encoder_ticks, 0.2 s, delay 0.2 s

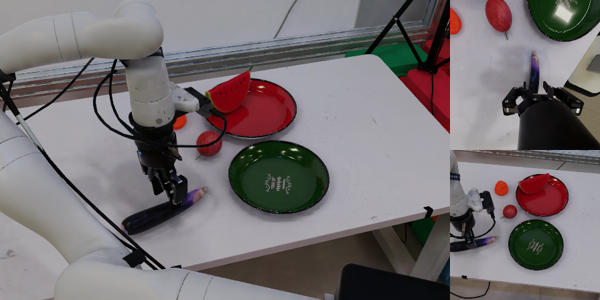R joints -121 -39 -26 -118 -54 -89 25, 325 174 51, -4 -6 -100, -58 -81 8, 59. Camera -278 -113 813, 70 19 -69, 26 -97 0
674,1609,1757,701,1431,1032,2334,59

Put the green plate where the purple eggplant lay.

609,1626,1733,888,1503,1070,2361,26
